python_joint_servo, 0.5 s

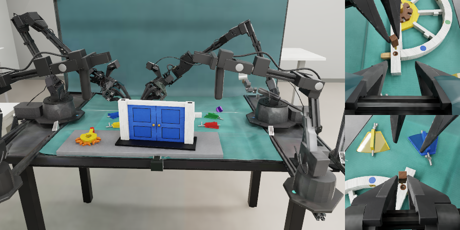R joints -13 25 11 81 31 -105, 27 100 69, -35 73 -58, 90 43 0, 10. L joints 6 -22 71 25 -16 -19, 11 163 80, -2 -82 -57, -100 2 0, 37. Camera -1175 -92 477, 93 4 -36, 5 -100 0
right.servo_j([-0.234, 0.442, 0.189, 1.417, 0.534, -1.836])
right.gripper.move(0.010)
left.servo_j([0.109, -0.386, 1.247, 0.429, -0.277, -0.332])
left.gripper.move(0.037)

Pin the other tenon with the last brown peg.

right.servo_j([-0.227, 0.468, 0.170, 1.346, 0.521, -1.776])
right.gripper.move(0.000)
left.gripper.move(0.038)
